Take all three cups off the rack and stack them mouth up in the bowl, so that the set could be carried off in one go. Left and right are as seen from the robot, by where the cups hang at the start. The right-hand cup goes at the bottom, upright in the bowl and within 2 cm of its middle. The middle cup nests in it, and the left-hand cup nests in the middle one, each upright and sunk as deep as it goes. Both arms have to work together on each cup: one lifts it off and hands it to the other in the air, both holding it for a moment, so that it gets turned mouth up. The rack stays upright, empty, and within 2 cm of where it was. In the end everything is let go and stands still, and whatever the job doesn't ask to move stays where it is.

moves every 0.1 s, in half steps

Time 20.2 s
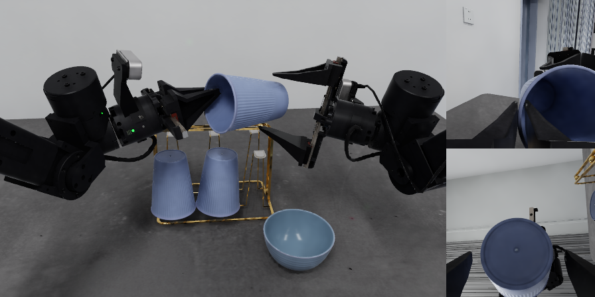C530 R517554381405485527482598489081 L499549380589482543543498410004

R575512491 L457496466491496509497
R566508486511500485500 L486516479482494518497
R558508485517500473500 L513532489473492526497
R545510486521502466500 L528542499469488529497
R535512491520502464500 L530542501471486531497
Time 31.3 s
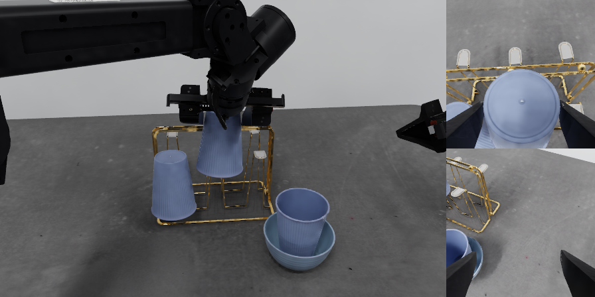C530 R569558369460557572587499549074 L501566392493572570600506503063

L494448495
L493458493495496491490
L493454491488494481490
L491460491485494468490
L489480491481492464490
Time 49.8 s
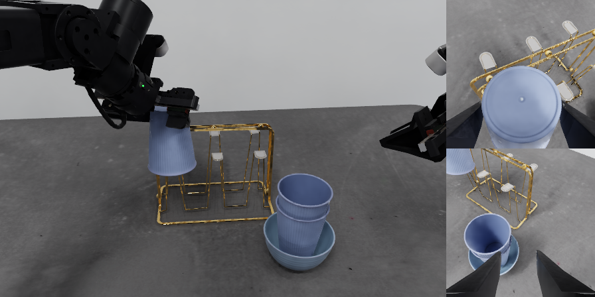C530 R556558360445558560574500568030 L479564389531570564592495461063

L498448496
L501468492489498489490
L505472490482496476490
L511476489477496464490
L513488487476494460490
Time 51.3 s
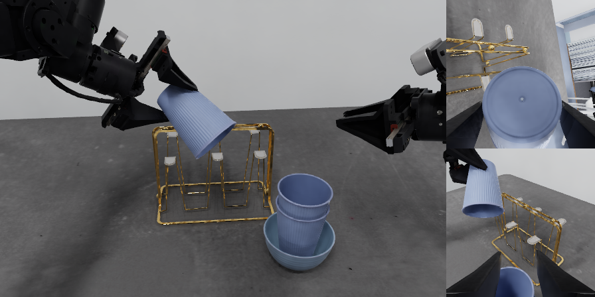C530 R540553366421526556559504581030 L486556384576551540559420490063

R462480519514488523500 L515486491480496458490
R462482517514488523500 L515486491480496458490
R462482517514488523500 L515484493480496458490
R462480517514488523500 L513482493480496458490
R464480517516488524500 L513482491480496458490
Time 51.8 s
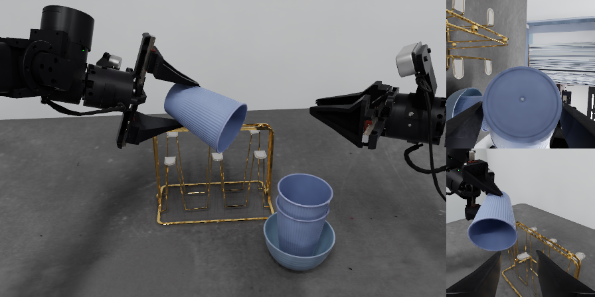C530 R531550370413506549549505587030 L489556383587532536532406508063

R464480517516488524500 L513482491480496458490
R466480515514488523500 L511482493481496462490
R473480511512490521500 L509480495485498466490
R479484508510492517500 L507482495489498473490
R487490505505496511500 L505486494494500481490
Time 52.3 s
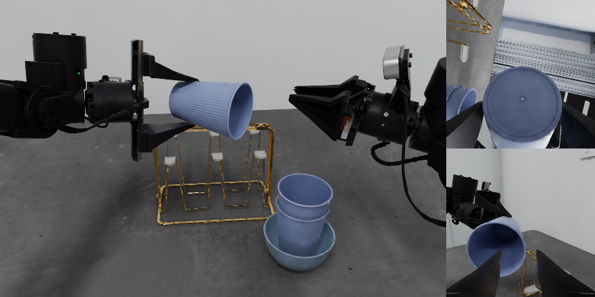C530 R525547372410488541541503591030 L490554382592515536507403521063

R489494505503498508500 L505488494495500485490
R487498507503496508500 L507490495495500485490
R487498509503496508500 L507492495494500483490
R487496507503496508500 L504494496494498483490
R487496507503496508500 L504492496492498483490
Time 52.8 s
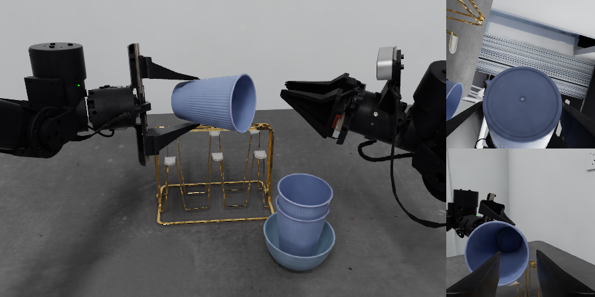C530 R522545373409482537538501593030 L491553381593507536497404526063

R491498505501498506500 L504492498495498489490
R496500504 L502494500
hold
R501506506
R501506506
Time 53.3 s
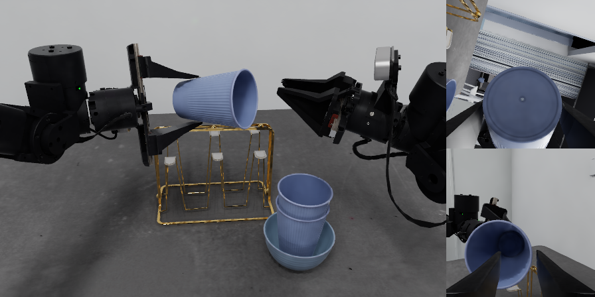C530 R520545373409479535536500593030 L492553381593504536493404529063

R501506506
R502504504
R502504502
hold
hold
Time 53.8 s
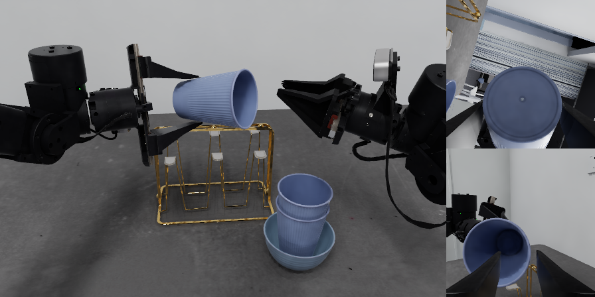C530 R521545374409480536537502593030 L492553381593504537492404528063

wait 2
R474504518498498498500
R451510534498494496500
R461506526
R466504519
R458500518
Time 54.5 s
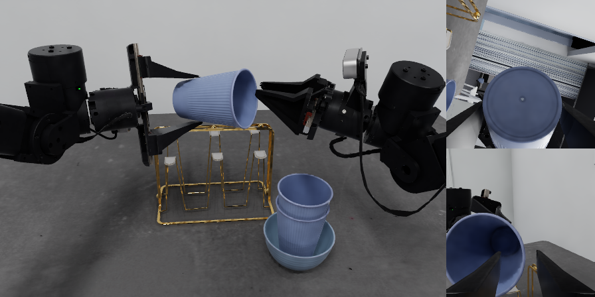C530 R512548379408482534534504594030 L492553381593504537492404528063

R464504519
R479500512
R489494505
R492494501
R494494499504500500470
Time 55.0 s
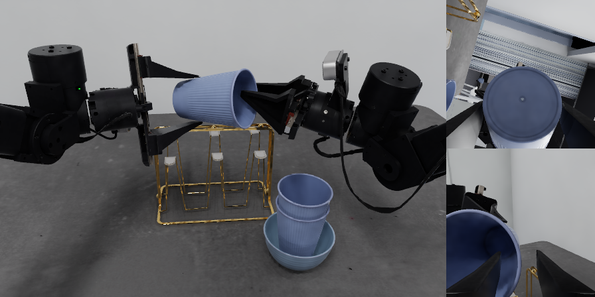C530 R508549382408482535535504594023 L492553381593504537492404528063

R496494498502500500470
R496494498502500500483
R498496498504500500495
R498496498
R498496498
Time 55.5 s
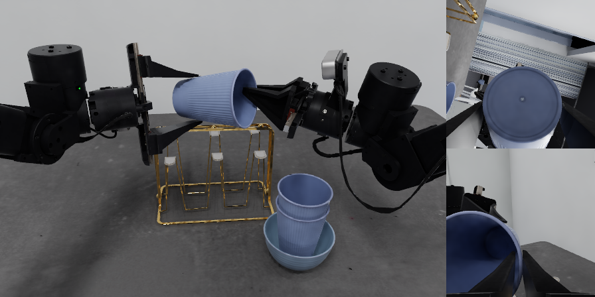C530 R508549382408482535535504594005 L492552381593503537493404526063

R498496498
R498496498
R498496498
hold
L500502498498502500519
L500502498498502500519
L500502498498502500516
R502502504494500501497
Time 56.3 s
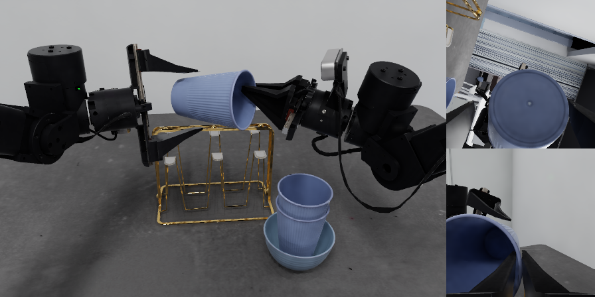C530 R508548381408481534535499594004 L492553380593504536492405530081

R502504504494500501497
R502504502494500501497
hold
R525496490494500495497 L470500495504498502500
R548494478493500489497 L441502488506498505500
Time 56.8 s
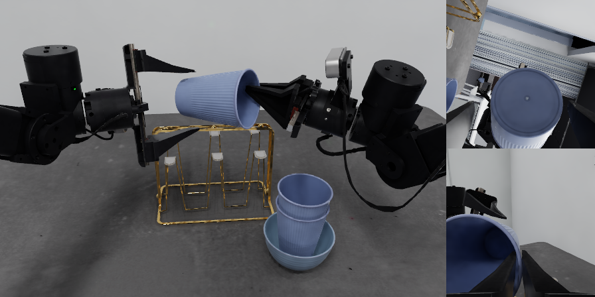C530 R511547381408483536536502593004 L489553380593504537493404528081

R559494471493498487497 L425504481503500506500
R534506479493498489497 L453504484501502506500
R519518488486498479497 L475510486506504519500
R519520494483498468497 L481514490513504531500
R521520494480498460497 L483516492519504538500
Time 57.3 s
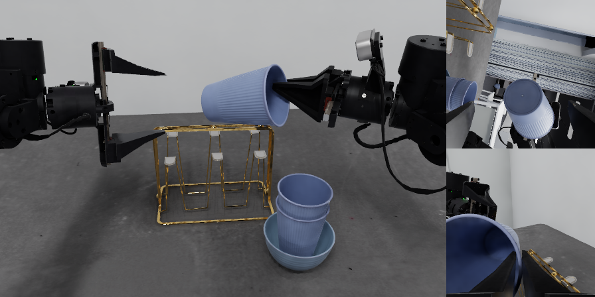C530 R519546377407499536536504593004 L479553378592514537506402521081

R519526494478498458497 L489520493518504540500
R519530492478498458497 L490522495518504542500
R519528492478498458497 L490520497520502544500
R519526492478498458497 L490522495520502544500
R521526492478498458497 L490522495520502542500
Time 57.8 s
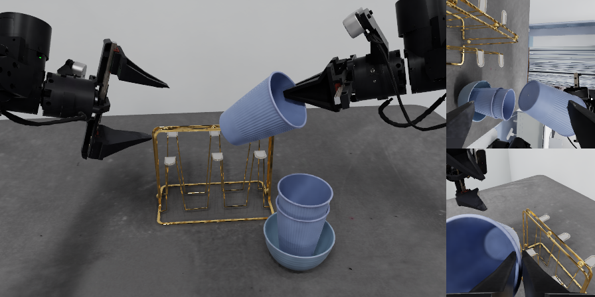C530 R523549377412534533538508592004 L477557377585536539537407506081

R523526490480498458497 L488520495520502542500
R523524490480498460497 L488518497520504542500
R521522488480498460497 L488516497520502544496
R519520488480496460497 L488516497520502542500
R521518486478496460497 L486516497520502542500
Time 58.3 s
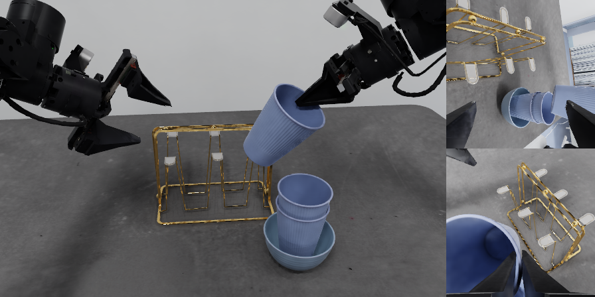C530 R528552377426562527541510591004 L475560377572554543562422493078

R523518486478498460497 L486512499520502542500
R523518486478498460497 L486512499520502542500
R521516486478498460497 L486512499520502542500
R521516486478496460497 L484512498520502542500
R523516486478496460497 L484510498522502542500
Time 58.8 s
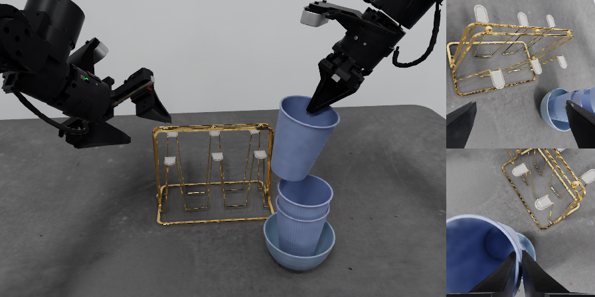C530 R533556376453587513544511589004 L473564376553567552584450479078

R517512488484498474497 L484510498522500542500
R509506487493498489497 L484510498520500542500
R501500490 L484514498520500542495
R497500494 L482514498520500542495
R496502496 L482512500520500542500
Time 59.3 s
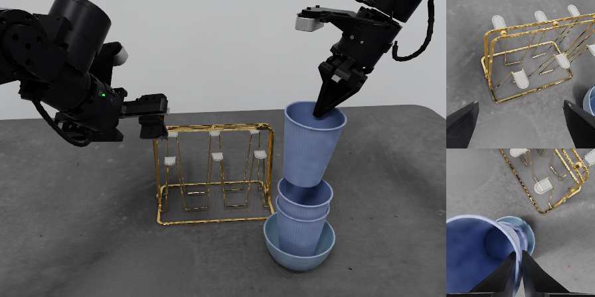C530 R535557375460591510545510589004 L471566375534572561594480471073

R498502496 L484510502522500542500
R498502496 L488506503513500527500
R498502496 L492500503507498513500
R498500496 L494496501
R498500498 L496496502
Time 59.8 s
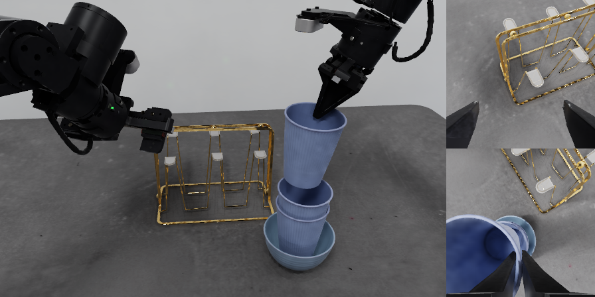C530 R535557375460591509545511589004 L469568376521571567595500469073

hold
hold
hold
hold
hold
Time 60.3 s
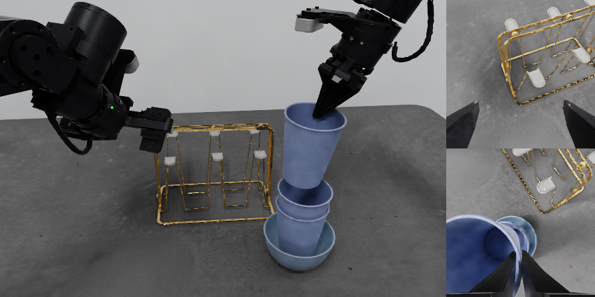C530 R535557375460591508544511589004 L468567376520571567595501470073

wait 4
R502518500499500494497
R504538502499500488497
R504554504499500488497
R503556506503502494497
R501556506
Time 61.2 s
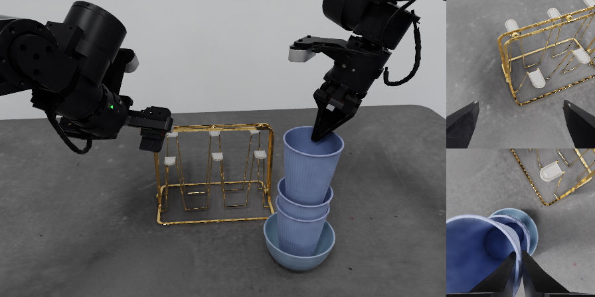C530 R535566374465593506544511589004 L468567376520571567595501470073

R499554508
R499556510
R499556508
R501542508
R501526508
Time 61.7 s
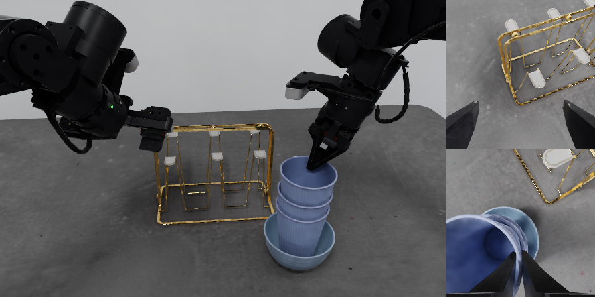C530 R535579374464593506544511589004 L468567376520571567595501470073

R501514506
R502510504
R504506504
R504506504
R504506504500502496523
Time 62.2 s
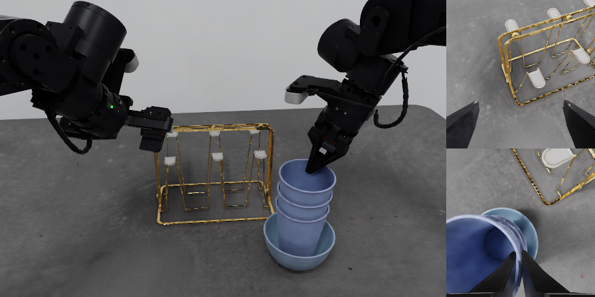C530 R535581374464593508544510589006 L468567376520571567595501470073

R504506504500502496523
R504504504500502496517
R504502502
hold
hold
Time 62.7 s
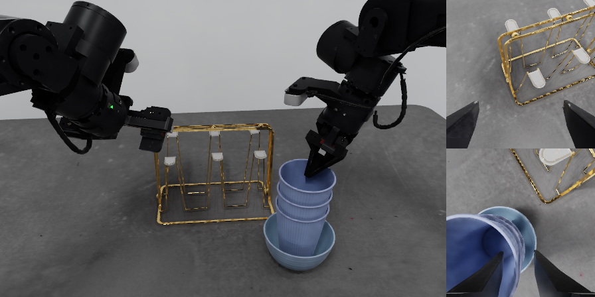C530 R535582374465593508545509589025 L468567376520571567595501470073

hold
R500472500
R500446500
R505426494504500504506
R509426485506500505506
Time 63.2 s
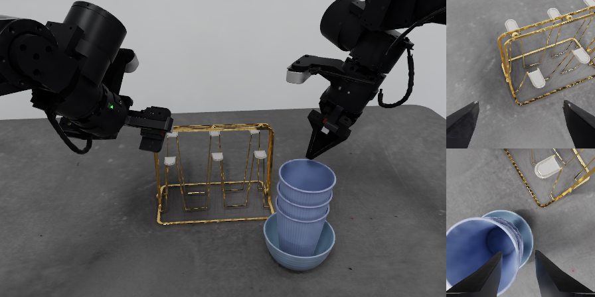C530 R535573375465593510545508589028 L468567376520571567595501470073

R519434470513500511518
R524444460521498516515
R526452458524498518523
R522456462526498521515
R512474479517498514509
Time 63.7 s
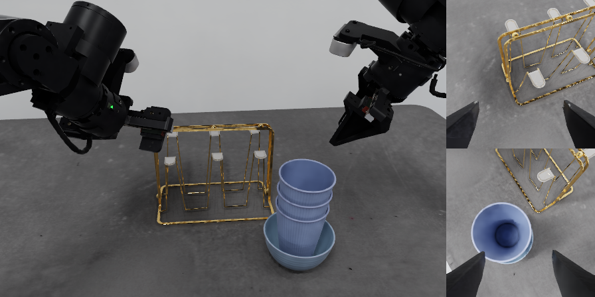C530 R541560367455585525546498589058 L468567376520571567595501470073

R503488492507498507500
hold
hold
hold
hold
hold
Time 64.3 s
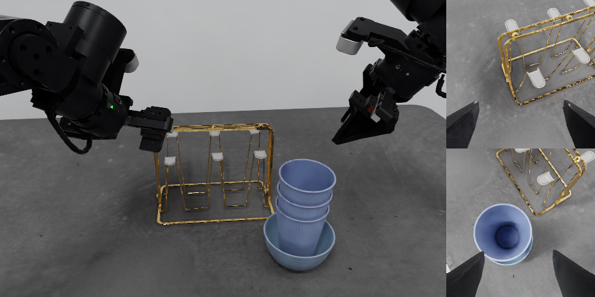C530 R541558366452583527545497589059 L468567376520571567595501470073

hold
hold
hold
hold
hold
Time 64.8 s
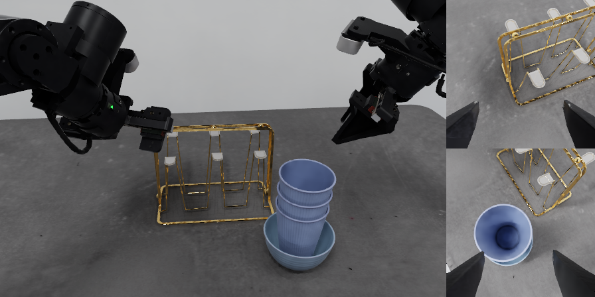C530 R541558366452583527545497589059 L468567376520571567595501470073

hold
hold
hold
hold
hold
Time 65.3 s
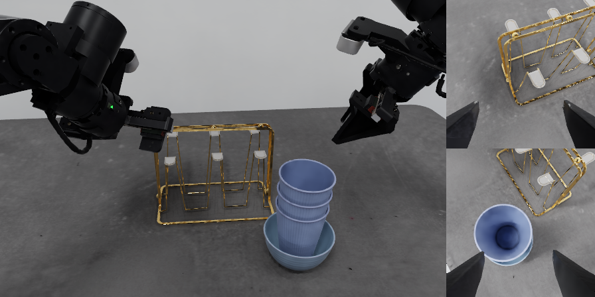C530 R541558366452583527545497589059 L468567376520571567595501470073

done
